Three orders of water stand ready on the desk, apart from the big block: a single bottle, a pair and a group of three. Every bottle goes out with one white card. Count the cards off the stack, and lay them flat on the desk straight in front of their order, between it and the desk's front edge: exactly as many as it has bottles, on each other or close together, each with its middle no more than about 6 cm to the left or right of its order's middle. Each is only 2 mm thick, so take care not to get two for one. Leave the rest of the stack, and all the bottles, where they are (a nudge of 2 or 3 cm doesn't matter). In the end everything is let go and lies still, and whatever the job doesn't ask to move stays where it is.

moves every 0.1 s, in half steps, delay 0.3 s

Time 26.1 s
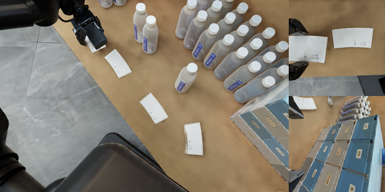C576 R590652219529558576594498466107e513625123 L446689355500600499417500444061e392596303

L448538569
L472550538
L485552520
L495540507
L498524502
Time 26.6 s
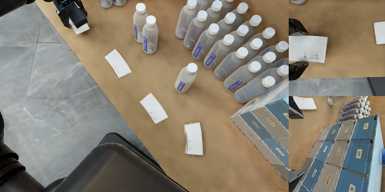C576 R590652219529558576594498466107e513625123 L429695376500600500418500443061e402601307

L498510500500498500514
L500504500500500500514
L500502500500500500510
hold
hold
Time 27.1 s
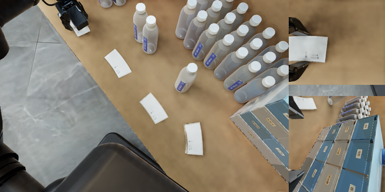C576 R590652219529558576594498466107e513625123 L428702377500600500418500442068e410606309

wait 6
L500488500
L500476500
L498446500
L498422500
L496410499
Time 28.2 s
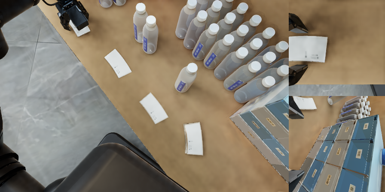C576 R590652219529558576594498466107e513625123 L428701377500600500418500443073e409605309

L498410500
L498434500
L500456500
L500480498
L500492502
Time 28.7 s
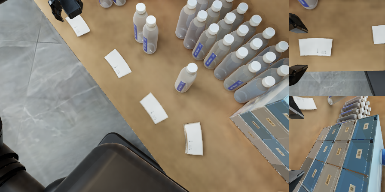C576 R590652219529558576594498466107e513625123 L427682377500600500418500442073e398596307

hold
hold
hold
hold
hold
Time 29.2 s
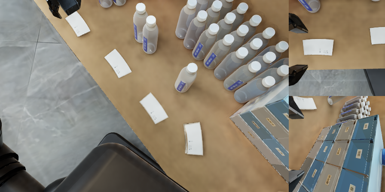C576 R590652219529558576594498466107e513625123 L427679377500600500418500442073e396594306

hold
hold
hold
hold
hold
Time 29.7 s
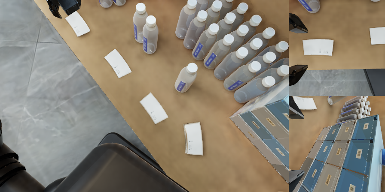C576 R590652219529558576594498466107e513625123 L427679377500600500418500442073e396594306

hold
hold
hold
hold
hold
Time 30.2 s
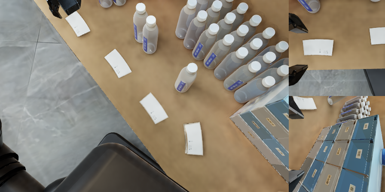C576 R590652219529558576594498466107e513625123 L427679377500600500418500442073e396594306

done
